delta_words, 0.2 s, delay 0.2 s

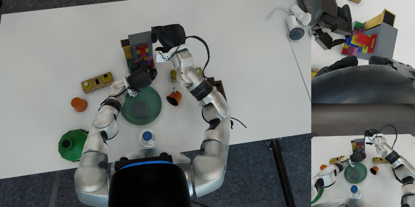R 4 544 384, -50 84 22, -41 -46 79, 16, tips -22 70 120, -22 101 121, -53 48 55. L -47 663 366, 6 48 88, 100 -1 -6, 9, tips 22 73 119, 26 99 116, 58 47 55. Camera 725, 0 96 29, 100 0 0

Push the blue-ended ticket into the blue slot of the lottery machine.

R left 36 up 5 away 28 tipaway 11 cw 2 tipright 3 close 7t500501500i500498500m500500500 L right 0 tipaway 0 close 4t500500500i500501500m500500500
